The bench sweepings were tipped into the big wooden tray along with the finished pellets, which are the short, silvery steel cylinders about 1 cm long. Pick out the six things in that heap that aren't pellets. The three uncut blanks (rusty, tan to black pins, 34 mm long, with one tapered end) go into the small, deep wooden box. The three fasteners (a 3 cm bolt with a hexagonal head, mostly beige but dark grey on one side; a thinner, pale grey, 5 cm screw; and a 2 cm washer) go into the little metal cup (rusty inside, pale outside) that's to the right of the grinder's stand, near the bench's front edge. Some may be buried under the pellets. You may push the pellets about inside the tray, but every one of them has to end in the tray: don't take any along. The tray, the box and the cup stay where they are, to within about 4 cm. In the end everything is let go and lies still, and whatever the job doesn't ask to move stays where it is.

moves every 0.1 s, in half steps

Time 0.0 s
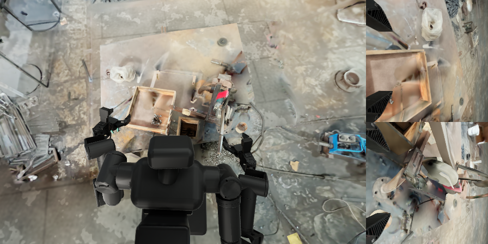C572 R577756316486556582598498518108e558715183 L412759353527558577594499467109e411748233

L506504500499510504460
L513508503496518509460
L521516503495528512460
L526516504493534514460
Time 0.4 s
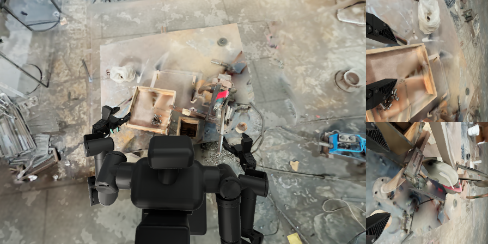C572 R577756316486556582598498518108e558715183 L415760354534562571588504454067e402745234

L523520502492534517460
L526518504494534516464
L528518505494536516477
L526518506494536516490
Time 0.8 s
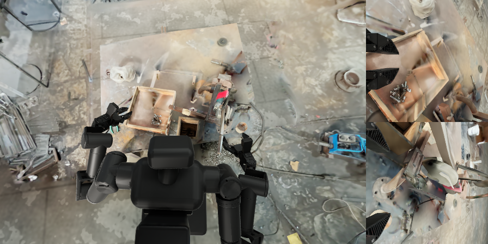C572 R577756316486556582598498518108e558715183 L420764354543569558573511433029e389739239

L526516504494536516500
L526518504494534516500
L524516506494534516500
L526516506494536516500
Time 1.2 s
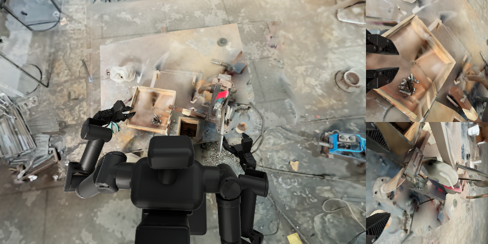C572 R577756316486556582598498518108e558715183 L425767355547576544553515417027e379732248

L524516506494536516500
L524518504494536516500
L524516506494536516500
L524516506494534516500
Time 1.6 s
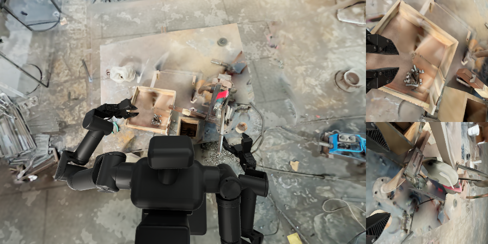C572 R577756316486556582598498518108e558715183 L430770356548583528529515405027e372724259

L524514506494534516500
L524516506494536516500
L523514509496536517500
L523514509496534517500
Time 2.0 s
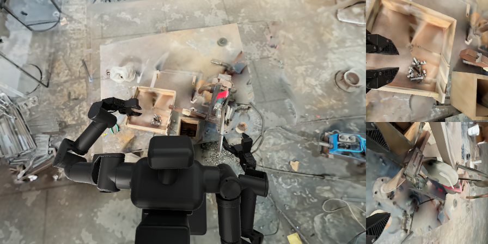C572 R577756316486556582598498518108e558715183 L435774356542590513502513401027e371720272

L525514508496534516500
L525514508493536514500
L525514508494536516500
L523512510496532516500
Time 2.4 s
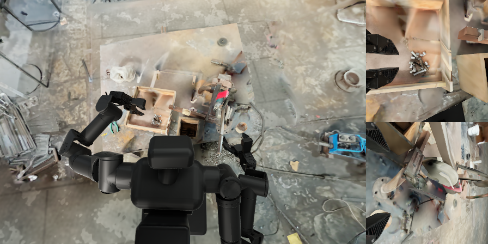C572 R577756316486556582598498518108e558715183 L440777357533594499476507403027e375720283

L518506508498520509500
L514504507498516507500
L512506505498518507500e510488532
L516508504498518507500e508484533
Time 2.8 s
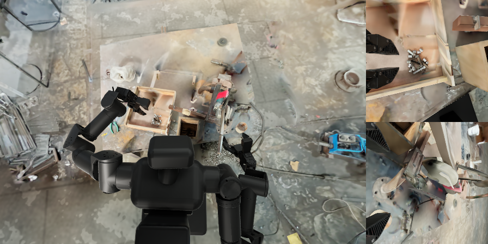C572 R577756316486556582598498518108e558715183 L443778358528596493463504407027e379720289

L509506504498516509500
L509504504498514507500
L511504503497514505500
L509506504498514507500
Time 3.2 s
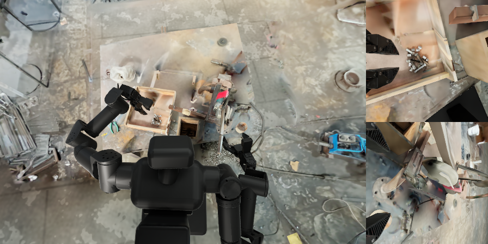C572 R577756316486556582598498518108e558715183 L444780358522597489454500411027e381719294

L507504502499510504500e503482520
L505502503e495482512
L495500503
hold
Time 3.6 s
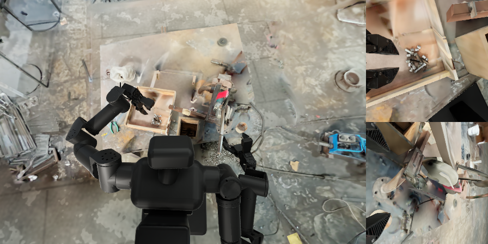C572 R577756316486556582598498518108e558715183 L445780359521597488451500413027e381717296

hold
hold
L517518487501506506500
L535538475501514510500
L550548462499520511500
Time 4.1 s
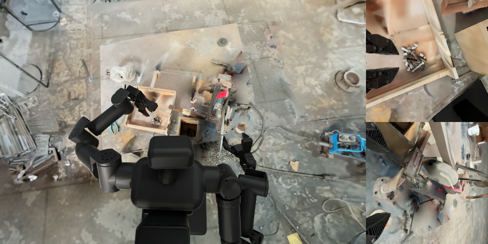C572 R577756316486556582598498518108e558715183 L448784357517598488448498415027e383719297

L548550463499518513500
L548550463501518512500e528510522
L550548460499520513500e529506525
L540542469501518512500
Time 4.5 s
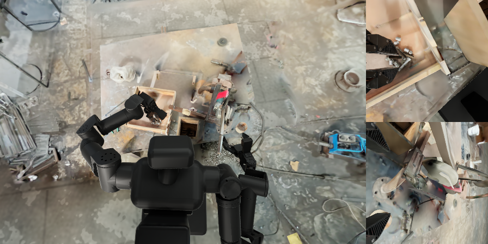C572 R577756316486556582598498518108e558715183 L458795349505599487437493423027e389722301

L537536474501514510500
L527532478500510508500
L519518485499508504500
L513514488499506504500e510492516
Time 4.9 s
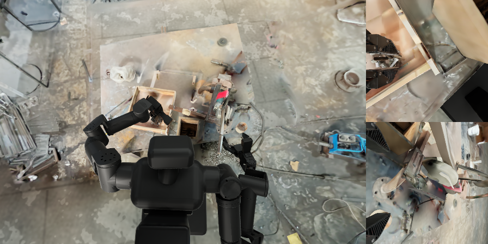C572 R577756316486556582598498518108e558715183 L462800345499599486432490427027e394724303

L514514490501506504500e511488518
L514514490501506504500
L512512491499506504500
L511510493
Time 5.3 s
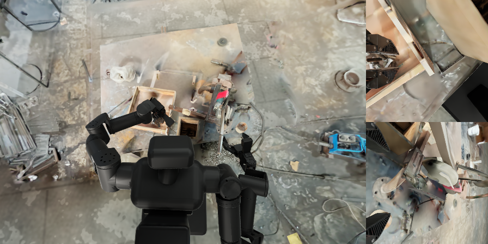C572 R577756316486556582598498518108e558715183 L465803343496599487430488430027e396723305

L511508495500504502500
L509508496e507490513
L509508494500504502500e506488515
L505506497
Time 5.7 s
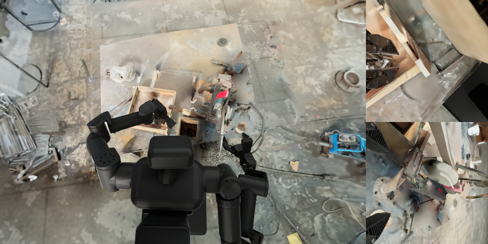C572 R577756316486556582598498518108e558715183 L466804342495599487429487431027e397722307

L507502496
L504500499
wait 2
L502504500
L502510500
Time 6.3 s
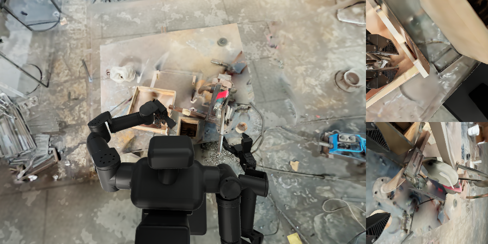C572 R577756316486556582598498518108e558715183 L466805342494599487429487431027e398723307

L502514500
L501516498
L501514498
L501512498e504494509
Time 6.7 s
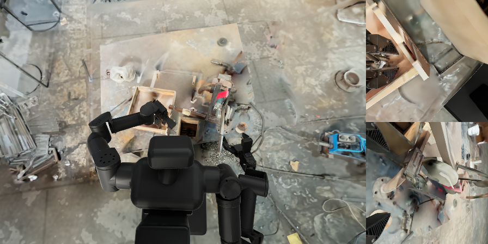C572 R577756316486556582598498518108e558715183 L467807342495599487429487431027e398723307

L501510498e504492509
L498508500
L500510500
L502510500
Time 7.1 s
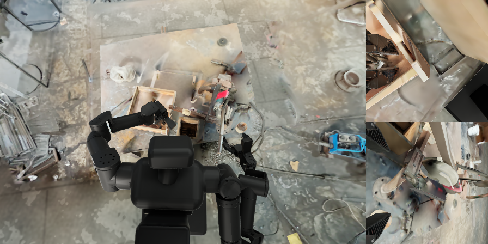C572 R577756316486556582598498518108e558715183 L466809343494599487429487431027e399722308

L501510498
L501510498
L501510498
L500500500
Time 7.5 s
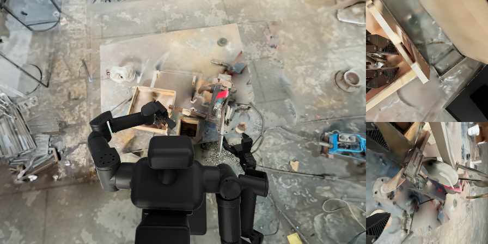C572 R577756316486556582598498518108e558715183 L467810343494599488428487431026e399722308

L500500500
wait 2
L492498508
L484496517
L464496536
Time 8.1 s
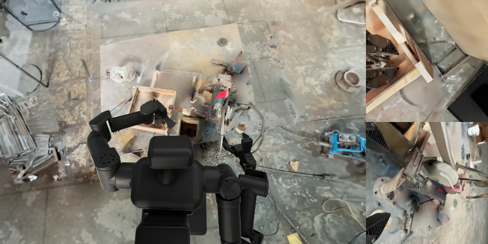C572 R577756316486556582598498518108e558715183 L465810344494599487428487432026e399722308

L451498552
L447498559
L447498559
L445498558
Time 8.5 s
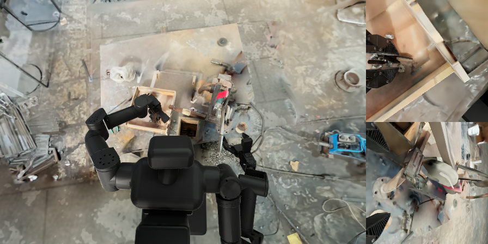C572 R577756316486556582598498518108e558715183 L455810355495599487428487432026e396718309

L445498558
L443498521
L440498484
L448500491
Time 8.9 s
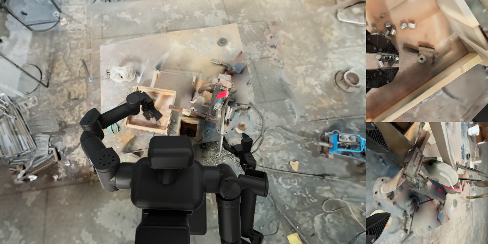C572 R577756316486556582598498518108e558715183 L444810357494599487428487431026e392715308

L461500518
L466498538
L463498542
L476456529
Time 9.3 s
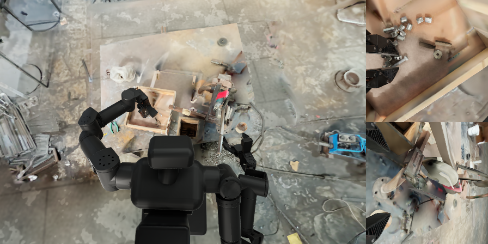C572 R577756316486556582598498518108e558715183 L437809363494599486428486432026e391713309

L488414516
L495388538e483470504
L494388557e500468516
L499432544
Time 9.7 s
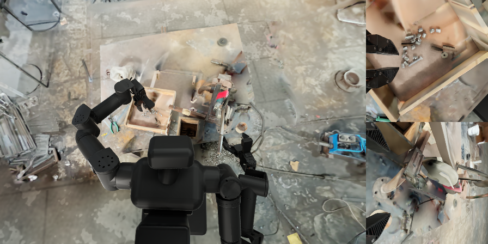C572 R577756316486556582598498518108e558715183 L435790369494599487429486431026e388708310

L501474520
hold
hold
R486502495498500509460 L507504494501510498500
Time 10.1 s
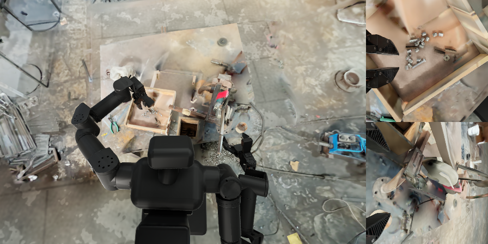C572 R576756316485556581598500518107e558715183 L435788370495599488428488432026e389707311

R475506492497502519460 L512508489501522498500
R466508488495504528460e509488496 L514514482501532498500
R460508488494504533460e517482494 L516516481501536498500
R458514482490502534460 L518516481501538498500
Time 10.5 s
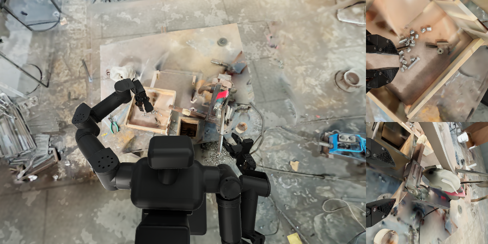C572 R568757313475555580596521516058e559713182 L438791367494599490414490450026e389707311

R456514482490504534470 L518514481501540498500
R459510484492504533482e511484493 L518514481501540498500
R457510484493504535494e520472491 L516514481501540498500
R455516479491502535500 L518516481501540496500
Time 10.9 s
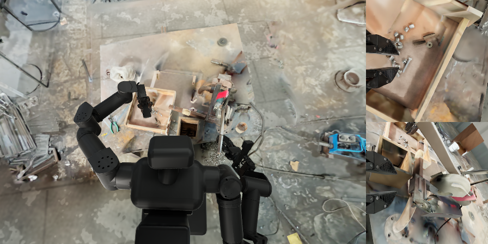C572 R559759310463551577588546512035e560711182 L442794363494600493403492477026e391707312

R454514481491504535500 L518516481501538496500
R452514483491504535500e515480494 L518514481501538498500
R453512485493504537500e525472494 L518514481501540498500
R450518482491502537500 L518514481501540498500
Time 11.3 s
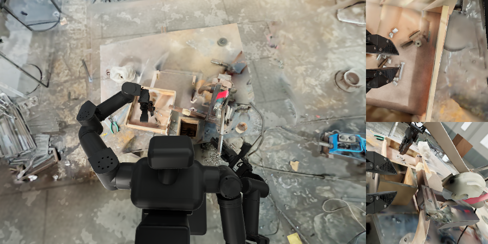C572 R549761307453544576573568506035e562708181 L446797359495600495400495506026e393707314

R449516486489502536500 L518514481501538498500
R445510494491502535500e528492503 L520514480501538496500
R444508500493504537500e534488506 L520514480501540496500
R438512500491502537500 L518514481501540498500
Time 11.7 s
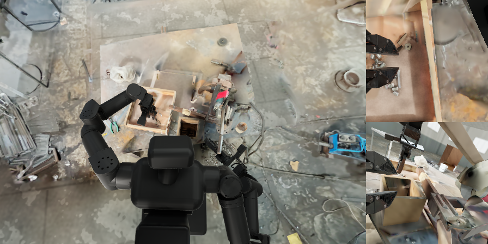C572 R538762307444535575554584500035e566708182 L449800355496600497406497533026e396708315

R437510506491502537500 L520514480501540498500
R435502521493502535500e522530523 L520514480501538496500
R431500530493502535500e526536528 L520512480501538496500
R452500521495500522500 L513506486501524498500
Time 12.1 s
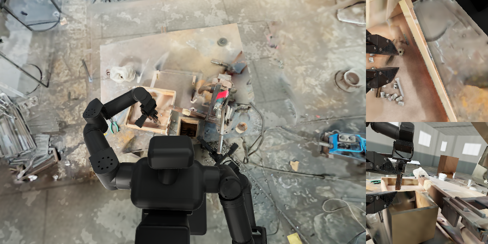C572 R526763310438525574532595494035e569714186 L452803351498600499417499556026e399708317

R457498526496500517500 L515506488501520498500
R457496534497502519500 L512508489501520498500
R455494534497502519500e514536529 L513506488500520498500
R464496530498502515500e517526527 L512504491500516498500
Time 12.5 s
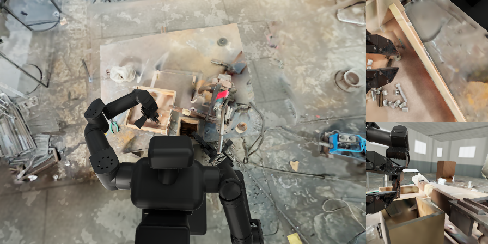C572 R519762316437520575520598491035e569720190 L454804349499600500426499567026e400709317

R477498514498498509500 L509502496500510498500
R481498513500500508500 L507502496500508498500e500486506
R483498515500500506500 L505502497502508500500e500482508
R481498515498500507500e508514514 L502500500502508501500
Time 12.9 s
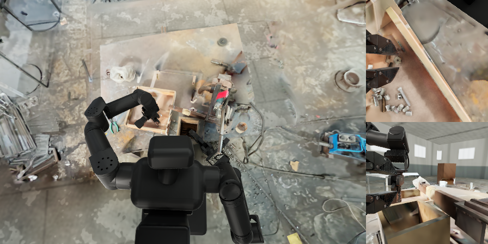C572 R515762319436517575516598491035e570723193 L456805348499600500429500571026e400707318

R485498512500500506500e512508513 L501502498500508500500
R487500507500500506500 L501502498500506498500
R489500507 L503500497500504500500
R490500509499500504500 L501500498500504500500
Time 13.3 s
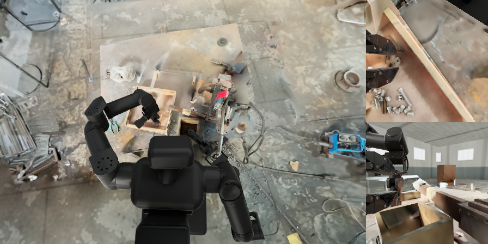C572 R513762321435515575512599490035e571725195 L456805348500600500432500573026e400707318

R490498509 L503502497500506500500e500484506
R492498508499500504500 Le498480507
R493498506
hold
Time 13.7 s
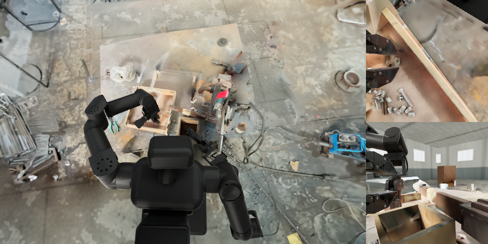C572 R511762322435514574509599489035e571727196 L456805347499600500434500575026e401705320

Re509496502
Re510494499
hold
hold
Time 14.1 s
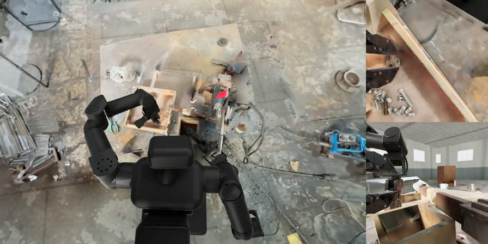C572 R511762322435514575509599489035e572727196 L456805347500600500434500575026e401705320

hold
L500506498
L498510499
L496514499
L495512497
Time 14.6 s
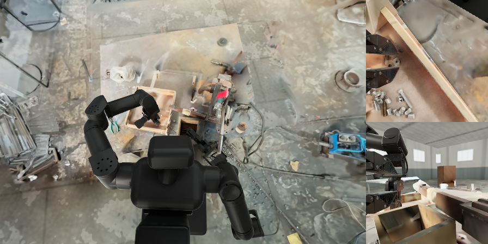C572 R511762322435514575509599489035e572726196 L456806347500600500434500575026e401705319

L496514499
L498514499
L498516499
L498514499e500494502
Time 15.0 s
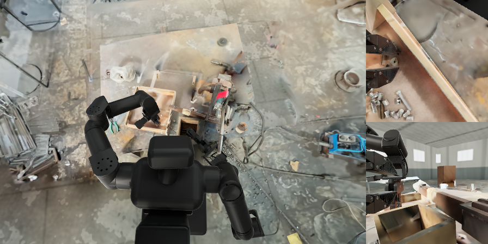C572 R511762322435514575509599489035e572726196 L456809347500600500434500575026e401706319

L498512499e500494502
L496508501
L497506503
L496506501
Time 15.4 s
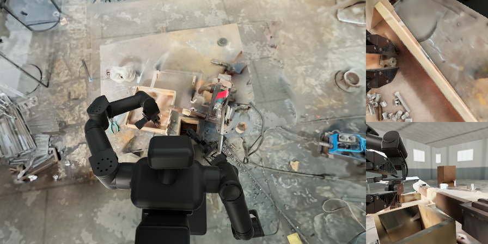C572 R511762322435514575509599489035e572726196 L456810347500600500434500575026e402705320

L498508499
L498508499
L498508499
L500500500
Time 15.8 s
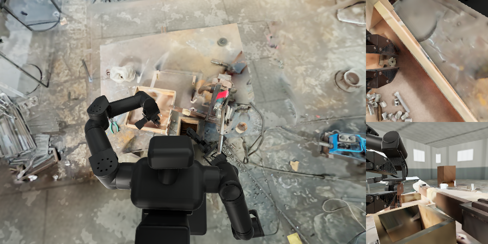C572 R511762322435514575509599489035e572726196 L456811347500600500434500575027e402705320

hold
hold
hold
L499500502
L501498504
